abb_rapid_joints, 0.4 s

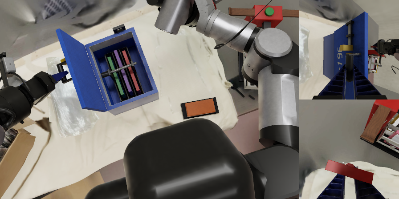R joints -74 -40 65 -68 -45 96 31, 495 -314 137, 17 -59 -79, -97 -24 -3, 19. L joints -13 63 4 -121 90 62 45, 399 174 275, 46 -63 -62, 5 -68 73, 16. Camera 125 9 1110, 16 -5 -99, -30 -95 0
T_ROB_R: MoveAbsJ [-74.0,-40.0,64.8,-67.6,-44.7,96.1,30.8], vmax, fine, tool0;
T_ROB_R: g_MoveTo 19.3;
T_ROB_L: MoveAbsJ [-13.2,63.1,3.6,-121.0,89.7,62.5,45.3], vmax, fine, tool0;
T_ROB_L: g_MoveTo 15.8;

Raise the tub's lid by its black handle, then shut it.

T_ROB_R: MoveAbsJ [-74.4,-37.2,64.9,-59.8,-45.0,95.7,31.1], vmax, fine, tool0;
T_ROB_R: g_MoveTo 0.0;
T_ROB_L: g_MoveTo 0.0;
